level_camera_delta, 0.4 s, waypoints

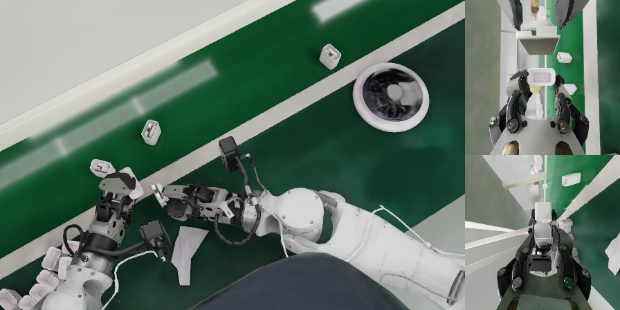R -116 876 214, -95 19 23, 14 97 -22, 35. L -202 893 239, 26 18 95, 14 96 -23, 46. Camera 1035, 0 95 32, 100 0 0

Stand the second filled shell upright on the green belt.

R496500498500500500486 L500500501500500500485
